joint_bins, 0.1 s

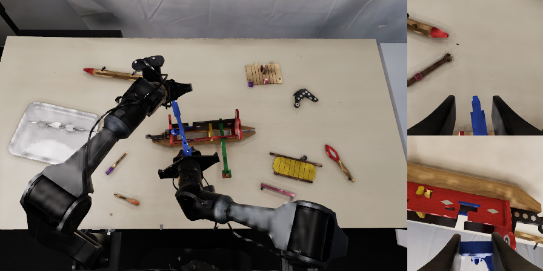R joints 72 105 -63 -58 47 -85, 251 30 119, 72 8 -69, -26 95 -15, 26. L joints -32 103 -85 16 48 -49, 414 92 194, 54 -9 -84, 10 -98 18, 29. Camera 7 2 933, 34 -2 -94, 0 -100 2

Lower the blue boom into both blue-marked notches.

133 126 132 129 129 139 0 131 125 129 122 129 150 79
